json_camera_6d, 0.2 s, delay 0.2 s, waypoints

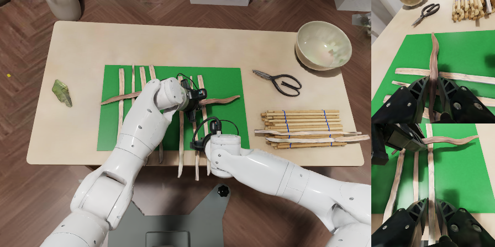R 77 62 921, -9 -8 99, 100 0 9, 17. L 48 -75 950, 46 2 89, 20 97 -13, 15. Camera 890, 8 -36 -93
{"right": {"position": [0.077, 0.062, 0.921], "rotation": [0.003, -0.997, -0.077, 0.996, -0.004, 0.088], "gripper": 0.017}, "left": {"position": [0.048, -0.075, 0.950], "rotation": [0.863, -0.240, -0.445, 0.203, 0.971, -0.129], "gripper": 0.015}}

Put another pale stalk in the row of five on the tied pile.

{"right": {"position": [0.086, 0.105, 0.901], "rotation": [0.020, -0.997, -0.079, 0.996, 0.013, 0.086], "gripper": 0.000}, "left": {"position": [0.049, -0.076, 0.950], "rotation": [0.863, -0.240, -0.445, 0.203, 0.971, -0.129], "gripper": 0.000}}
